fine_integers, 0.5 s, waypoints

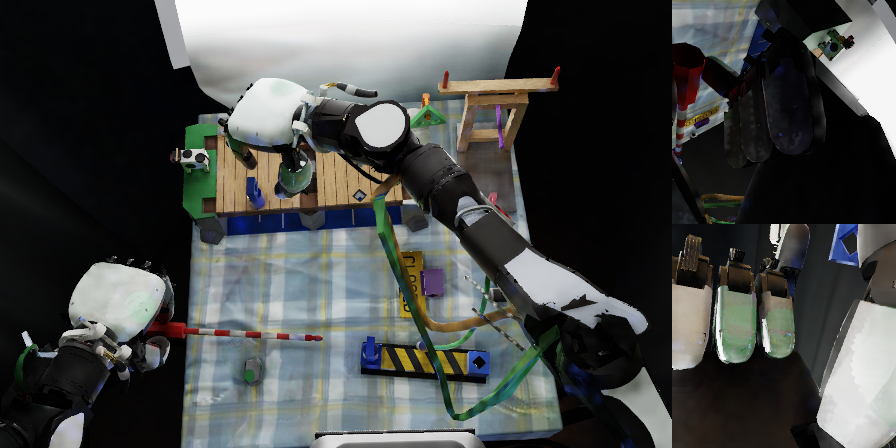R 541 143 129, -49 50 -71, -65 -75 -8, 40, tips 51 109 67, 58 47 73, 29 84 -6, 46 77 -14, 60 74 -27. L 341 271 94, -3 -41 -91, 100 -10 1, 18, tips 25 -92 77, 28 -52 82, 19 -76 9, 36 -75 -1, 51 -74 -12. Camera 165 -7 924, 36 6 -93, 1 -100 -6
54062,14294,12874,-24825,8735,9668,3957,5054,10897,6725,5774,4729,7345,2908,8427,-591,4623,7724,-1396,6003,7397,-2712,34132,27087,9391,20938,18920,-4369,1762,2539,-9180,7682,2842,-5204,8192,1873,-7625,897,3570,-7540,-71,5139,-7441,-1200

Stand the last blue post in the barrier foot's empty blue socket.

52503,15685,10377,-24806,8770,9794,4552,5059,10846,6716,5774,4775,7332,2907,8426,-591,4623,7724,-1396,6003,7397,-2713,34123,27087,9373,20934,18926,-4377,0,2550,-9187,7673,2842,-5193,8196,1873,-7625,897,3570,-7540,-71,5140,-7441,-1198
